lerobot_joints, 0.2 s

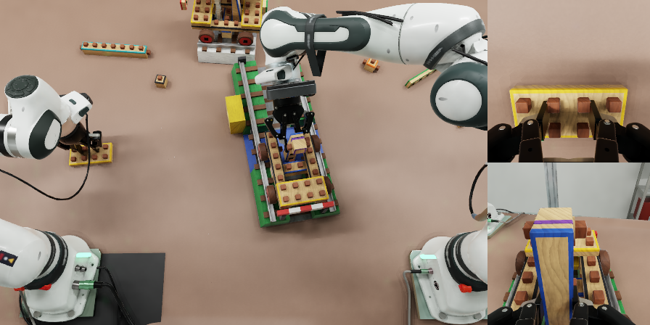R joints 19 50 29 -80 12 77 -144, 290 -105 137, -86 -14 -50, -17 99 1, 32. L joints -20 0 16 -168 2 168 -12, 329 503 26, 0 0 -100, 9 -100 0, 46. Camera -93 19 1035, 35 1 -94, 0 -100 -1
{"right_j1.pos": 18.8, "right_j2.pos": 50.0, "right_j3.pos": 29.1, "right_j4.pos": -80.4, "right_j5.pos": 12.3, "right_j6.pos": 77.0, "right_j7.pos": -143.8, "right_grip.pos": 36, "left_j1.pos": -20.1, "left_j2.pos": 0.0, "left_j3.pos": 15.8, "left_j4.pos": -168.0, "left_j5.pos": 2.2, "left_j6.pos": 168.0, "left_j7.pos": -11.6, "left_grip.pos": 51}

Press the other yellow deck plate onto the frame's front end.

{"right_j1.pos": 18.6, "right_j2.pos": 49.3, "right_j3.pos": 29.2, "right_j4.pos": -81.6, "right_j5.pos": 12.5, "right_j6.pos": 77.5, "right_j7.pos": -143.8, "right_grip.pos": 0, "left_j1.pos": -20.1, "left_j2.pos": 0.0, "left_j3.pos": 15.8, "left_j4.pos": -168.0, "left_j5.pos": 2.2, "left_j6.pos": 168.0, "left_j7.pos": -11.6, "left_grip.pos": 7}
